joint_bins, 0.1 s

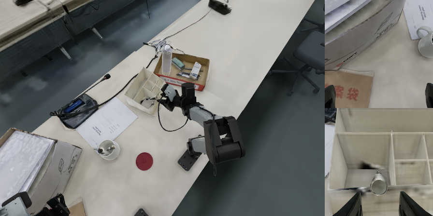R joints -36 73 23 13 -43 -28, 313 -317 110, 88 21 -43, 24 -97 2, 39. L joints 23 65 83 -76 18 27, 246 275 294, 57 -10 -81, -17 -98 0, 92. Camera 40 -7 830, 28 -34 -90, -75 -66 1

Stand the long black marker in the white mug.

129 130 126 134 129 130 105 128 128 128 128 128 128 239
